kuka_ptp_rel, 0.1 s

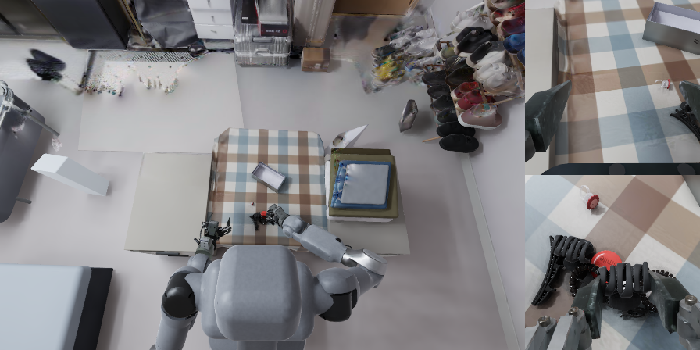R joints -46 50 -34 100 47 -39 18, 363 -55 84, 37 32 -87, 68 -74 2, 41. L joints 111 -73 -27 -124 -9 13 -1, 311 201 230, 82 -15 -55, -17 -99 1, 88. Camera 63 1 1528, 34 0 -94, 3 -100 1

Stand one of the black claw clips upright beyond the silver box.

R: PTP_REL {A1 0.04, A2 0.00, A3 -0.21, A4 -0.26, A5 0.03, A6 0.21, A7 -0.07}
R: GRIP(32.2)
